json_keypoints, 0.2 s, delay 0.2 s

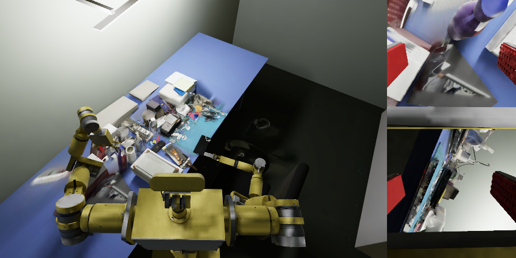R 506 -126 32, 37 93 -7, -40 23 89, 83. L 411 431 227, 1 0 -100, 1 -100 0, 83. Camera -185 -44 1312, 57 0 -82, 1 -100 1
{"right": {"points": [461.6, -237.3, 40.5, 526.0, -137.6, -13.9, 485.1, -114.4, 77.7]}, "left": {"points": [410.0, 431.0, 346.5, 411.2, 379.2, 226.7, 410.5, 482.2, 226.4]}}

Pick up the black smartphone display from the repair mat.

{"right": {"points": [460.9, -233.8, 12.7, 526.1, -133.3, -39.1, 517.1, -127.4, 63.3]}, "left": {"points": [410.1, 431.1, 346.4, 411.2, 379.3, 226.5, 410.4, 482.3, 226.3]}}
